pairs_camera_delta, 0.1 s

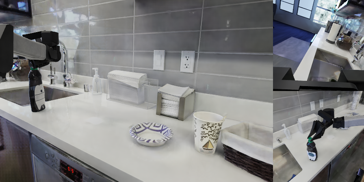R -496 -126 839, -86 -8 49, 48 -44 76, 24. Camera 304, 2 -98 -22

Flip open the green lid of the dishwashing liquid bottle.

position x=-4 y=+1 z=-1 rotation rx=+23.0 ry=+2.6 rz=-9.0 grip=-14
